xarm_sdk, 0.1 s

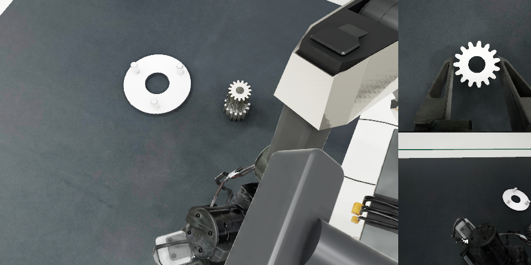R 286 344 51, 46 38 -81, 65 -76 1, 41. Camera 253 363 659, 15 -33 -93, -90 -43 0
arm.set_servo_cartesian([286.3, 343.9, 51.5, 179.3, -36.3, 40.9])
arm.set_gripper_position(369)

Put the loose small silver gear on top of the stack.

arm.set_servo_cartesian([291.0, 344.3, 59.3, 179.7, -37.3, 40.0])
arm.set_gripper_position(0)
